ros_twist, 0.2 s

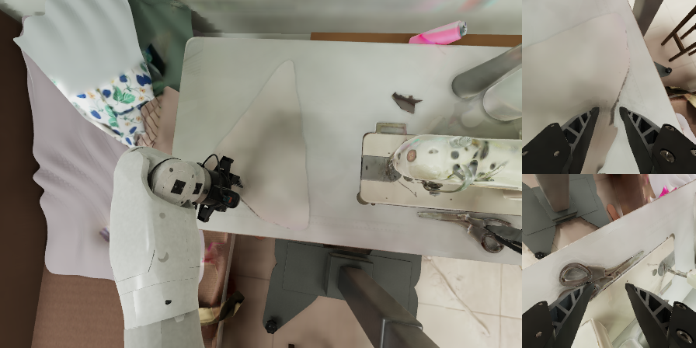R 335 -94 57, 26 36 -90, 43 79 44, 51. L 378 495 29, -10 -32 -94, -95 32 -1, 33. Camera 380 379 599, 9 9 -99, 7 -99 -9

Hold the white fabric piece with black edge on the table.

right_twist: {linear: {x: 0.007, y: 0.009, z: -0.033}, angular: {x: 0.01, y: 0.00, z: -0.01}}
right_gripper: {position: 0.051}
left_twist: {linear: {x: -0.005, y: 0.002, z: -0.004}, angular: {x: 0.01, y: 0.01, z: 0.00}}
left_gripper: {position: 0.032}
